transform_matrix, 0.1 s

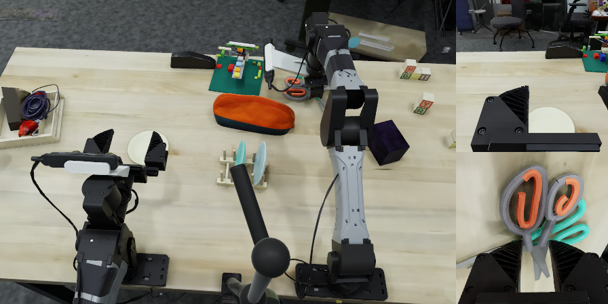R 572 -216 27, 27 -9 -96, 96 9 26, 34. L 262 248 180, 100 0 -3, 0 -100 -2, 93. Camera -204 -6 872, 53 3 -85, 6 -100 0
right matrix: -0.065 0.961 0.269 0.572 0.991 0.093 -0.092 -0.216 -0.114 0.261 -0.959 0.027; gripper: 0.034
left matrix: 0.028 0.003 1.000 0.262 -0.018 -1.000 0.004 0.248 0.999 -0.019 -0.028 0.180; gripper: 0.093

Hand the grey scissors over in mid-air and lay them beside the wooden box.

right matrix: -0.058 0.967 0.250 0.574 0.991 0.087 -0.104 -0.217 -0.122 0.241 -0.963 0.019; gripper: 0.048
